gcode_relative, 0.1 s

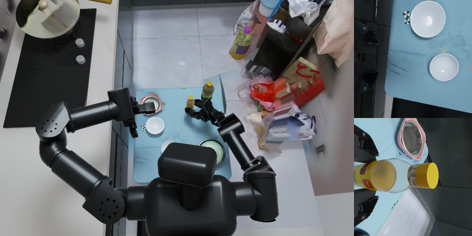R 552 -56 89, 60 61 -51, 72 -70 1, 40. L 352 240 233, -19 -3 -98, -97 -17 20, 14. Camera -28 36 1380, 36 -1 -93, -4 -100 0

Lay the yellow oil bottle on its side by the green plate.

T1 G91 G1 X-3.3 Y1.7 Z6.3 A-2.1 B-0.2 C2.3 S0.0
T2 G91 G1 X0.0 Y0.0 Z0.0 A0.0 B0.0 C0.0 S15.3
